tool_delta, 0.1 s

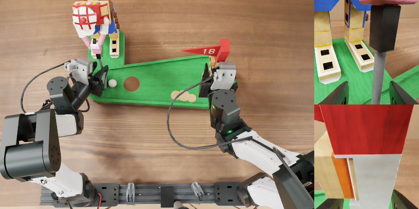R 169 750 339, 1 23 97, 100 2 -2, 49. L -195 813 371, 44 27 86, 90 -16 -41, 43. Camera 907, -1 96 28, 100 1 0

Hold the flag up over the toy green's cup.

R492499510500498498501 L515509495485499508501
